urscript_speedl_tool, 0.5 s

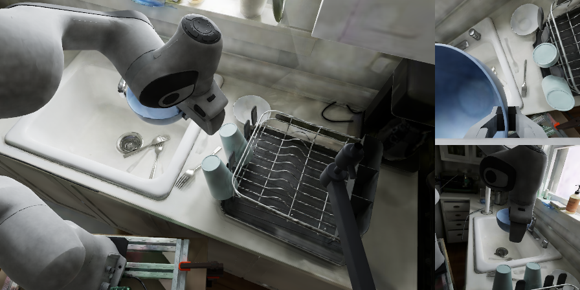R -83 575 439, -21 97 12, 73 24 -64, 3. Camera 848, 0 86 51, 100 0 0

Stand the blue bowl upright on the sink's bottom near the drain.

speedl(in_tool([-0.136, -0.257, 0.070, 0.04, -0.04, -0.10]), a=5)
rq_move(255)
